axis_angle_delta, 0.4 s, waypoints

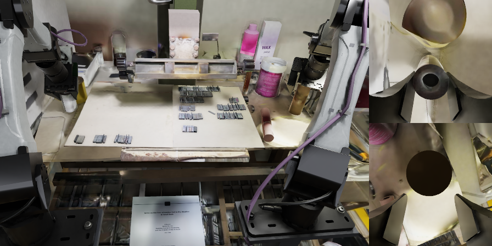R 455 -475 104, 54 -28 -79, -47 -88 0, 76. L 521 316 62, 62 2 -78, 4 -100 1, 45. Camera -252 25 544, 78 -11 -61, -10 -99 5

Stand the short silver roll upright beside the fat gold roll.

right position: 3.5 -1.8 -2.0; rotation: -0.38 -0.92 0.00 2.3
left position: 0.1 0.0 -1.2; rotation: -0.39 0.86 0.32 0.8; gripper: 0.0
